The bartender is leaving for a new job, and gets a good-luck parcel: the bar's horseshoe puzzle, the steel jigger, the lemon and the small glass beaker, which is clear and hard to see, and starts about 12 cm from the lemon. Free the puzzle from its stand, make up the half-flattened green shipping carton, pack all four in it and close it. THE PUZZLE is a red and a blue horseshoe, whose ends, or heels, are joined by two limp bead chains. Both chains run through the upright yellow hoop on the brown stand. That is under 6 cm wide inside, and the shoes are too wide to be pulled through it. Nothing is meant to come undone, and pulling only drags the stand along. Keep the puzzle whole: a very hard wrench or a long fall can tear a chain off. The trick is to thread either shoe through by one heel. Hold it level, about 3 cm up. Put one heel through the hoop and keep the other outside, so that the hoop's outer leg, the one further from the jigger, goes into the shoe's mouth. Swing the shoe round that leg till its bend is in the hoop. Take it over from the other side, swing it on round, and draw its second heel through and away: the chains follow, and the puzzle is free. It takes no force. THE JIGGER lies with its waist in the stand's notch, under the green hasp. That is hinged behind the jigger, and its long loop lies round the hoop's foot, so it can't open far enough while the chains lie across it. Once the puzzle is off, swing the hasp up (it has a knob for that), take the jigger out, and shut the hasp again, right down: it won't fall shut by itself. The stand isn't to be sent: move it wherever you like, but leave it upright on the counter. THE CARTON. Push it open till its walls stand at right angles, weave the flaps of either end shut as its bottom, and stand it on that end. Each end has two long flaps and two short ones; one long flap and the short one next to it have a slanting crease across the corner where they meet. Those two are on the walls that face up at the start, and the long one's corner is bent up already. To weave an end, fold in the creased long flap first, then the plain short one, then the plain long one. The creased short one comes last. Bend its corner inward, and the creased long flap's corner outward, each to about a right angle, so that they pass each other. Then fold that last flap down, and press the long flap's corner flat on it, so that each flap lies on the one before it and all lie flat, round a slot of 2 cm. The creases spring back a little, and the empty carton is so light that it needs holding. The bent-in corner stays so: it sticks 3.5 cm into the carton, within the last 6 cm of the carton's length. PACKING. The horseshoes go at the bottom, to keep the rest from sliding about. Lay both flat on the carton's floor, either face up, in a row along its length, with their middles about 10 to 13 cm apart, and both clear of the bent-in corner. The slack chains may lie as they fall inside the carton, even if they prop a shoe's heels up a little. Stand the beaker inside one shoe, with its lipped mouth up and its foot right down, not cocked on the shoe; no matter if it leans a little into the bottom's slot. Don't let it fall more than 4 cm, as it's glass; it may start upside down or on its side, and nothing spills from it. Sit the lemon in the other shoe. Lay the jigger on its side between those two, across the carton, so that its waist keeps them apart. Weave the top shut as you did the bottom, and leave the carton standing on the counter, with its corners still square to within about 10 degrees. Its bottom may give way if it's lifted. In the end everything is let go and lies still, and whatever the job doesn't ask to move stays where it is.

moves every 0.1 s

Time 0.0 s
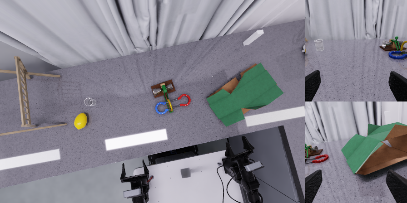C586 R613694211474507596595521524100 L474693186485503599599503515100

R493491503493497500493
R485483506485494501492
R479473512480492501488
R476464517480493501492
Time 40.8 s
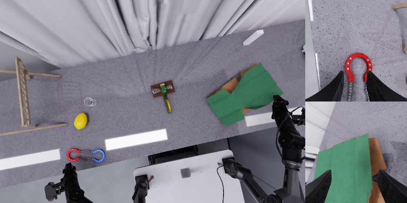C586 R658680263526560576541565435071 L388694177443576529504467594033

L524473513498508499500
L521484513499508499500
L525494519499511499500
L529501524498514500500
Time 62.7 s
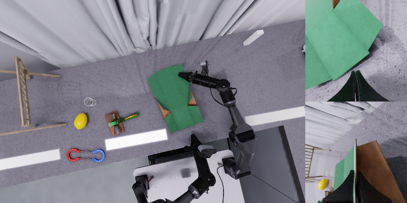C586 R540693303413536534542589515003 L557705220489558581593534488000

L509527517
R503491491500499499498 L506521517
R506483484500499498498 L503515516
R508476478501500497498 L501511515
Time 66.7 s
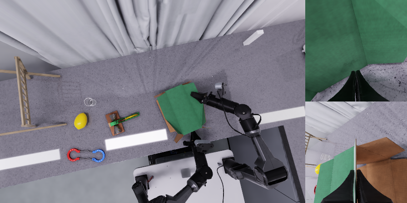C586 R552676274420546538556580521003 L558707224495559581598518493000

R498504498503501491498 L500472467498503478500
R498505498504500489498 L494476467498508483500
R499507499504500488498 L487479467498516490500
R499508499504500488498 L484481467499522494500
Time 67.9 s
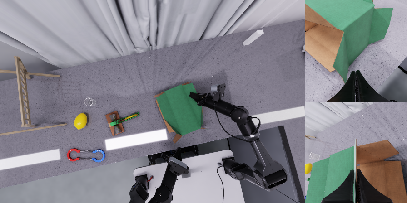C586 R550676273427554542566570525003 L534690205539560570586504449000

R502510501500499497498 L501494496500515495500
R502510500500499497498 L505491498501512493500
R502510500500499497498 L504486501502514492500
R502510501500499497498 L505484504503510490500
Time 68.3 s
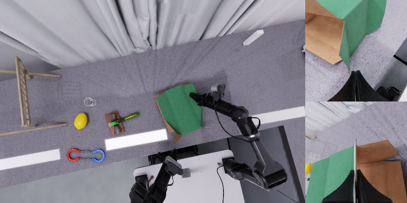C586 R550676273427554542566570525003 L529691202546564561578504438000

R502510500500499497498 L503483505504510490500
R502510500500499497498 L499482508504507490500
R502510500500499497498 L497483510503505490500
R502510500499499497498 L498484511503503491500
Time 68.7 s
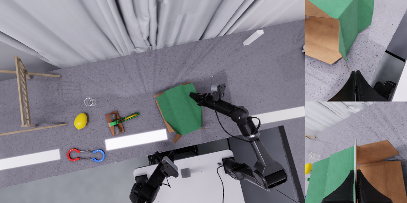C586 R550676273427554542566570525003 L527689200555564554568503427000

R502510500499499497498 L499484513502501491500
R502510500499499497498 L499484514502499490500
R501509500 L499483514502499490500
R501509501 L499483514502499490500
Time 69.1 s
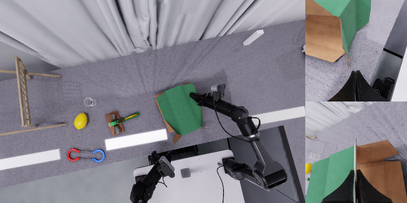C586 R550676273427554542566570525003 L524689200558564551564503423000

R501509501 L501483514502498490500
R501509500 L504484514501496490500
R501509500 L506485515501495489500
R502509501 L507486515501494489500
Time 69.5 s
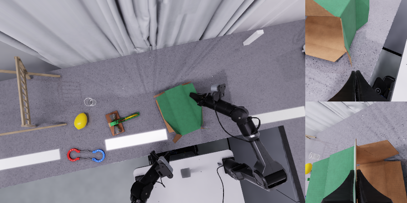C586 R550676273427554542566570525003 L522688200559564549562504421000

R502509501 L508487515501494489500
R501509500 L508487515501494489500
R501509500 L508487515501494489500
R501509501 L507488514501494490500
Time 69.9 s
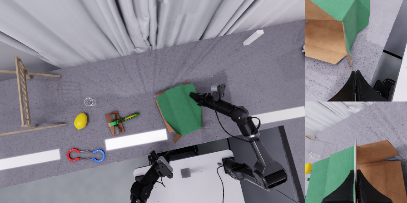C586 R550676273427554542566570525003 L523686201560561551563503423000

R501509500 L506491511500495491500
R501509500 L505494507499497493500
R502509500 L504496503499499496500
R501509501 L502498501
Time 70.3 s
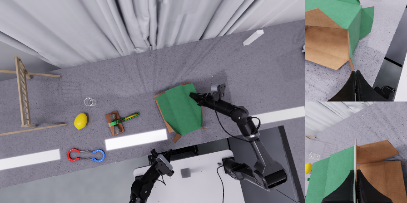C586 R550676273427554542566570525003 L524685204562558554566499425000

R501509500
R501509500
R502509501
R501509500
R501509500 L508499496501508502500
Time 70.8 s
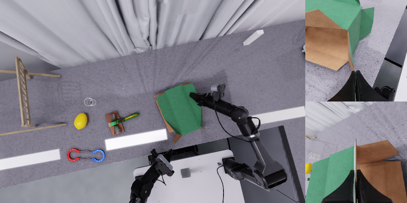C586 R550676273427554542566570525003 L524685204562558553566499425000

R501509501 L517499493503516504500
R501509500 L522499491505522506500
R501509500 L524500490505524507500
R501509500 L523500495505525507500
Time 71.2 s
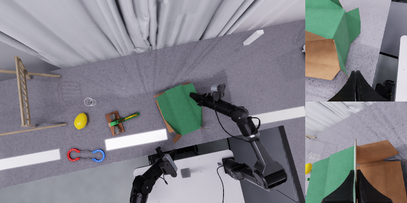C586 R550676273427554542566570525003 L530684204568559543549507413000

R502509501 L521501499505526507500
R501509500 L518501505505526507500
R501509500 L515502508505526506500
R501509500 L507502510504523505500
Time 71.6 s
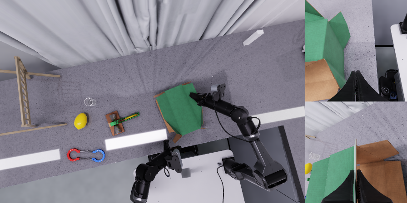C586 R550676273427554542566570525003 L536685209572563528523516404000

R502509501 L501503510503520504500
R502509501 L490503508501513502500
R501509500 L481503506499509501500
R501509500 L484508506499506500500
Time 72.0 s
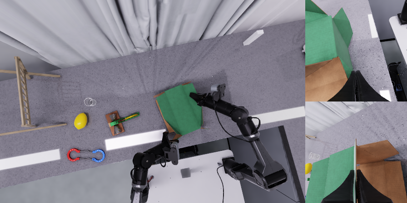C586 R550676273427554542566570525003 L532687216573565522512520403000

R501509501 L491512508498504499500
R501509501 L501516504498503499500
R502509501 L507518500498503498500
R502509500 L507510496499502498500
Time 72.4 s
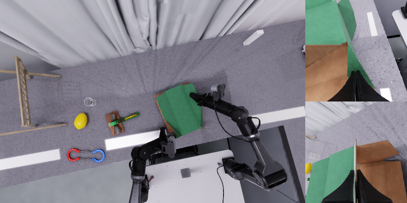C586 R550676273427554542566570525003 L530693220572565521511520403000

R501509500 L507505491499503498500
R501509501 L506502488498503498500
R501509500 L507499485497504497500
R501509500 L497491478495497495500
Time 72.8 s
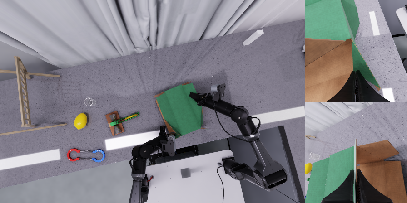C586 R550676273427554542566570525003 L530694221572565523512521403000

R502509501 L487484471493490493500
R501509500 L480475473493484492500
R501509500 L478469479494481491500
R502509501 L481465490494480491500
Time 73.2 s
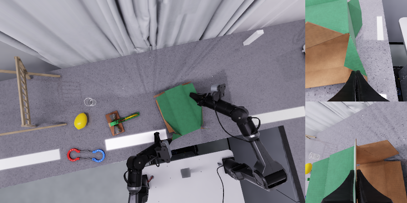C586 R550676273427554542566570525003 L523688216571562532530514406000

R501509501 L483465499493480491500
R501509500 L492467508493480491500
R502509500 L497469515494480491500
R501509500 L508476521495480493500
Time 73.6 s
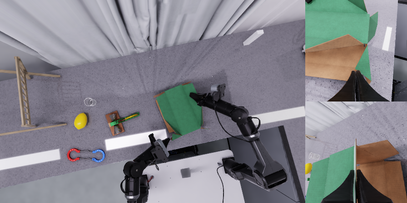C586 R550676273427554542566570525003 L521680219568559543552503414000

R502509501 L516481525496480493500
R502509501 L520484524497486497500
R501509500 L519487524498491500500
R501509500 L518490524497494504500
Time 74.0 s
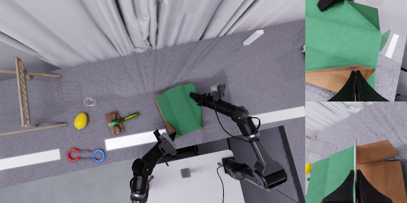C586 R550676273427554542566570525003 L528676227563560549563497422000

R501509500 L518491524497495506500
R502509501 L516491523497495506500
R501509501 L514490521499496506500
R501509500 L507491514500497504500
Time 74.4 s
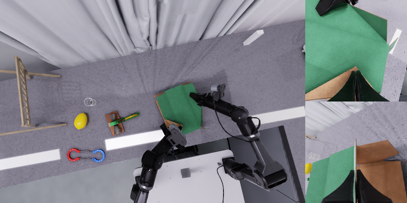C586 R550676273427554542566570525003 L535676234558567547565496424000

R502509500 L501493507502497503500
R501509501 L497493503503498502500
R501509500 L496491502504498501500
R501509500 L484476496504498502500
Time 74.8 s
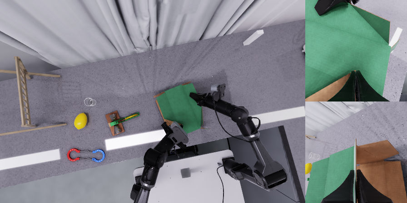C586 R550676273427554542566570525003 L536676235557568546566495425000

R501509501 L471461491504498502500
R501509501 L465462503505497503500
R501509500 L464467518507495503500
R501509500 L468476526508495503500
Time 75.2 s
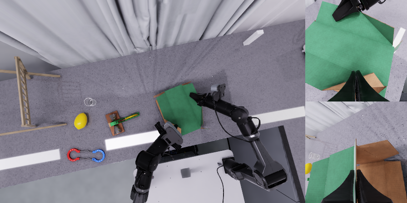C586 R550676273427554542566570525003 L527667237555568549568498427000

R501509500 L472487532506495503500
R501509500 L473494536505496503500
R501509500 L475495536505497503500
R501509500 L482505532502501501500
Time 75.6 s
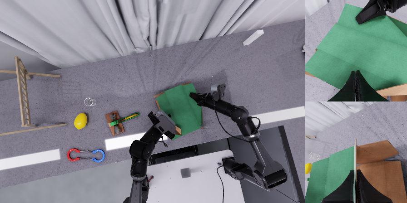C586 R550676273427554542566570525003 L519669249551569551570501429000

R501509501 L490513527500504499500
R501509500 L495511519500505498500
R502509500 L494512509502503498500
R501509501 L490512501504502498500
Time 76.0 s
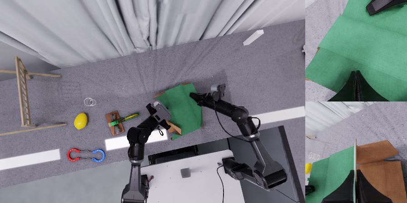C586 R550676273427554542566570525003 L518679256555571545567496426000

R501509500 L491514499506501497500
R501509500 L493517500507500496500
R502509501 L497518501507500497500
R501509501 L500520501507500497500
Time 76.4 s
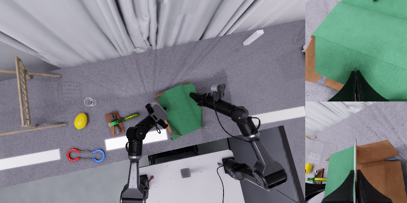C586 R550676273427554542566570525003 L517688256558567547566496425000

R501509500 L506519500506501497500
R501509500 L511519500506501497500
R501509501 L518512502505502497500
R502509501 L525506504504502496500
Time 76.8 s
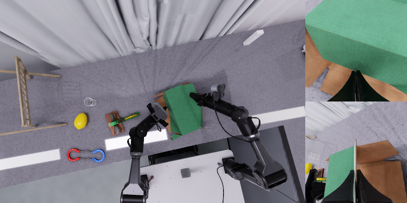C586 R550676273427554542566570525003 L519696259559563550566498425000

R501509500 L521498501503502497500
R501509500 L513492497503502498500
R501509500 L510490494502502498500
R501509500 L510489493502503498500
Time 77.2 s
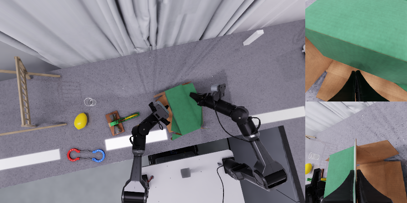C586 R550676273427554542567570525003 L521698260560562551566498425000

R501509500 L498482489502503498500
R501509500 L485474485502503498500
R501509500 L474468482
R501509500 L465462481
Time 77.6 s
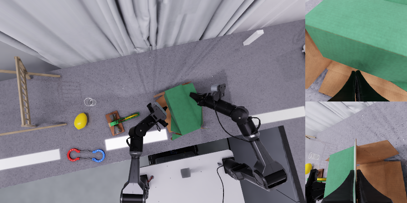C586 R550676273427554542567570525003 L517695258562561550565496424000

R501509500 L472469485
R501509500 L484477490
R501509500 L495483492502501501500
R501509500 L498485493
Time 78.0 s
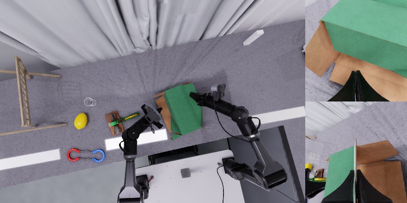C586 R550676273427554542567570525003 L512692256561561550565496424000

R501509500 L498484493
R501509500 L498484494503501500500
R501509500 L498486495
R501509500 L498492498
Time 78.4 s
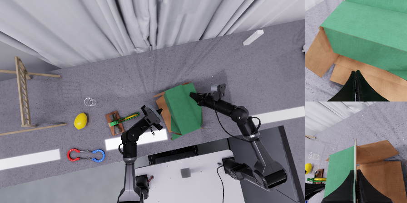C586 R550676273427554542567570525003 L512688255562560551564498424000

R501508500 L498497499
R501508500
R501508500
R501508500
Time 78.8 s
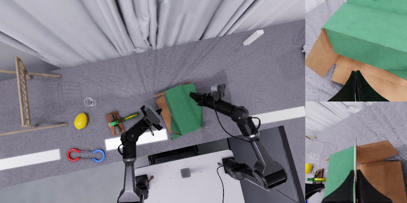C586 R550676273427554542567570525003 L511688255562560551565499424000

R501508500
R501508500
R501510500 L489499510
R501511500 L478498520500499501500
R501512500 L470498528
R501512500 L477503521
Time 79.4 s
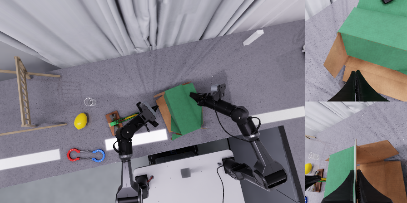C586 R550676273427554542567570525003 L505685260561559552565500424000

R501512500 L481507524499498501500
R501512500 L482507529500498501500
R501512500 L481506533500497501500
R501512500 L486510537500496501500
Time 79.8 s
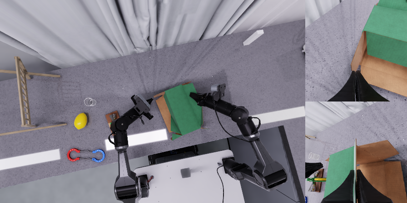C586 R550676273427554542567570525003 L499687270559560554566501425000

R501512500 L492513540500496502500
R501512500 L498513539500496502500
R501512500 L514517529500501498500
R501512500 L528520519500505494500
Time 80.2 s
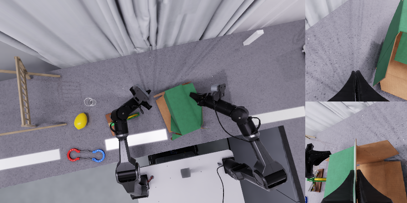C586 R550676273427554542567570525003 L498694281558561554568500427000

R501512500 L526513510501505494500
R501512500 L522504496502504496500
R501512500 L517497484503502498500
R501512500 L515497476503500499500
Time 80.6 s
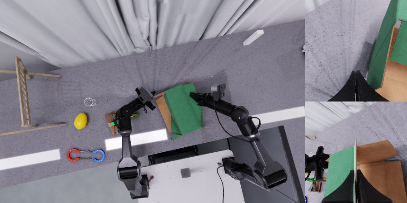C586 R550676273427554542567570525003 L504700278562560550565495424000

R501512500 L515495473504499499500
R501512500 L521496475504500499500
R501512500 L526497477504501499500
R501512500 L533497484503501499500
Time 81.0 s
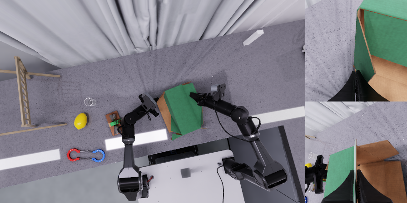C586 R550676273427554542567570525003 L509701270562559551566497425000

R501512500 L537496490
R501512500 L536495497
R501512500 L536495500
R501512500 L527495500
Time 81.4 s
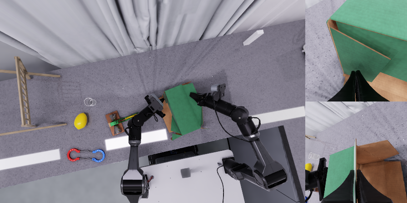C586 R550676273427554542567570525003 L516701270561559553566499425000

R501512500 L520495499
R501512500 L516495498
R501512500 L516495497
R501512500 L507495485500502501500
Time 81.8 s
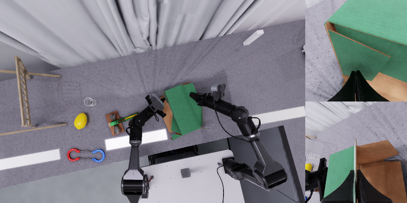C586 R550676273427554542567570525003 L517701270561559554567498426000

R501512500 L497495474499502502500
R501512500 L491496469498503503500
R501512500 L482500466497502504500
R501512500 L473507465496501505500
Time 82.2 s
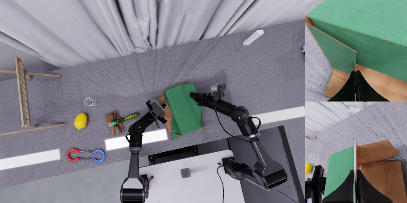C586 R550676273427554542567570525003 L517699261561561551565497424000

R501512500 L472510470497500505500
R501512500 L475521472496500506500
R501512500 L477530473496499506500
R501512500 L482530478496499505500
